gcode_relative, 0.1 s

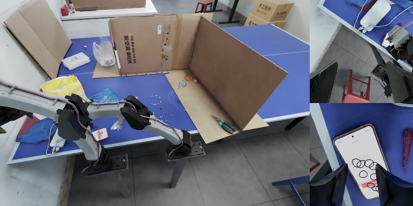R 170 323 39, 7 42 -90, 98 -17 0, 49. L 97 476 330, 45 31 -84, 57 -82 1, 87. Camera -306 14 793, 66 -12 -75, -18 -98 0

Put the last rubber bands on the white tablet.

T1 G91 G1 X0.2 Y0.6 Z4.0 A0.5 B-0.2 C-0.2 S56.3
